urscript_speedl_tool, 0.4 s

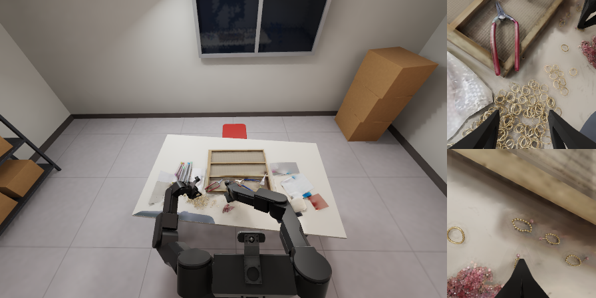R 26 1202 620, -1 100 3, 92 0 40, 0. L -201 1119 641, 55 79 26, 54 -11 -83, 49. Camera 1216, -2 74 68, 100 3 0

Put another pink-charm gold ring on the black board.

speedl(in_tool([0.009, -0.003, -0.028, 0.00, 0.00, 0.00]), a=5) # right
rq_move(255) # right
speedl(in_tool([0.000, 0.000, 0.000, 0.00, 0.00, 0.00]), a=5) # left
rq_move(128) # left
